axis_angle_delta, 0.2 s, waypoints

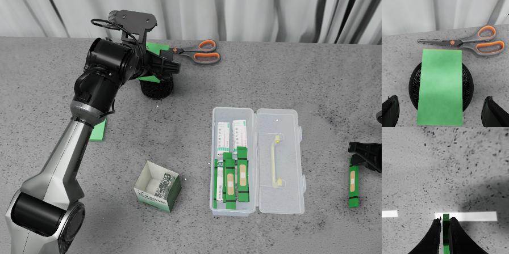R 344 -325 44, 32 38 -87, -10 -90 -43, 6. L 513 137 164, 66 -10 -75, -15 -99 0, 76. Camera 3 5 859, 45 4 -89, 4 -100 -2

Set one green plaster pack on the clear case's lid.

right position: 0.0 0.9 -0.2; rotation: 0.96 0.25 -0.12 4.1; gripper: 0.1
left gripper: 7.4
